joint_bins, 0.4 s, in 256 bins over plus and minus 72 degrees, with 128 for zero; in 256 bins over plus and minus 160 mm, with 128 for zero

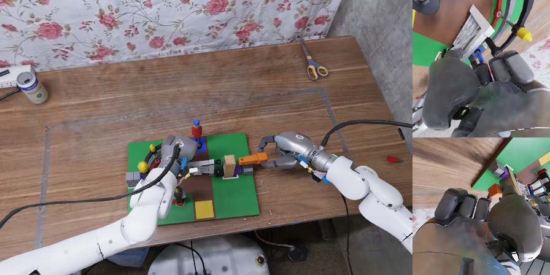R joints -76 -63 -2 -115 -9 7 8, 472 -200 121, 2 50 -87, -100 6 2, 24, tips -67 -148 224, -64 -182 227, -24 -140 128, -9 -151 127, 10 -155 115. L joints 12 51 81 -131 44 47 -29, 488 16 118, 0 1 -100, 100 -7 0, 11, tips -62 162 205, -62 182 206, -31 151 116, -11 156 108, 6 158 101. Camera 112 38 1037, 45 -8 -89, -17 -98 0

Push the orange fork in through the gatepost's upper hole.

127 128 128 127 127 126 127 0 128 128 128 128 128 128 128 128 128 128 128 128 128 128 128 128 128 128 128 128 128 128 0 128 128 128 128 128 128 128 128 128 128 128 128 128 128 128
